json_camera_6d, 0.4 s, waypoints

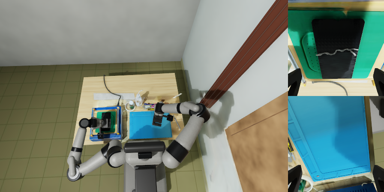R 105 189 1213, -1 47 88, -20 86 -47, 89. L -321 222 1220, -2 21 98, -100 6 -3, 89. Camera 1382, 0 -47 -88
{"right": {"position": [0.105, 0.189, 1.213], "rotation": [0.980, 0.177, -0.087, -0.197, 0.862, -0.466], "gripper": 0.089}, "left": {"position": [-0.321, 0.222, 1.220], "rotation": [0.060, 0.975, -0.212, -0.998, 0.055, -0.028], "gripper": 0.089}}

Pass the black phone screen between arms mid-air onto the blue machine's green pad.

{"right": {"position": [0.105, 0.189, 1.213], "rotation": [0.980, 0.177, -0.087, -0.197, 0.862, -0.467], "gripper": 0.090}, "left": {"position": [-0.320, 0.223, 1.188], "rotation": [0.053, 0.972, -0.231, -0.998, 0.048, -0.028], "gripper": 0.090}}
